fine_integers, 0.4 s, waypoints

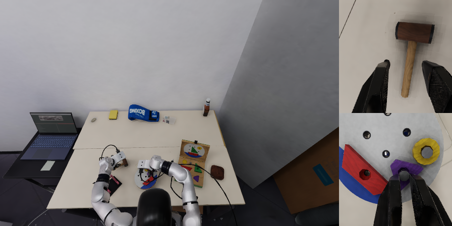R 300 68 100, 2 30 -95, 100 -10 -1, 11. L 382 296 70, 43 -11 -90, -77 -56 -30, 35. Camera -62 -44 1023, 69 -2 -73, -3 -100 0
29969,6793,9991,-21588,-19590,-3233,1106,38237,29586,6979,-25966,14134,-6683,3532

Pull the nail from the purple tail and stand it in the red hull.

30151,6764,12115,-21716,-19546,-3364,0,38230,29583,6979,-25980,14116,-6680,3590
